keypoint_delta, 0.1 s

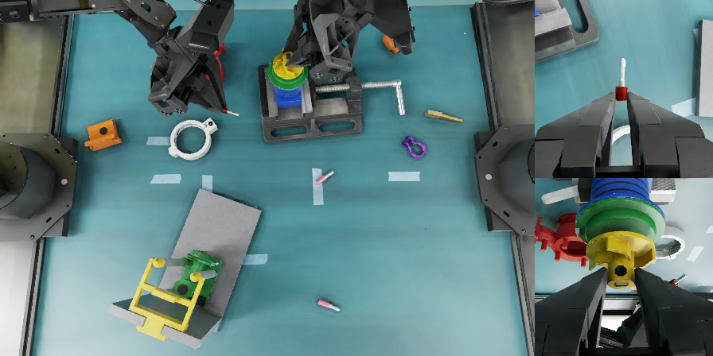R 29 511 316, -51 86 -4, 9 0 -100, 18. L -89 549 250, 48 80 -35, -28 -24 -93, 7. Camera 673, -2 97 23, 100 2 0

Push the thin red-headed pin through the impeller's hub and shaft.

R500505501505502485503502511 L510475522526499533513495521
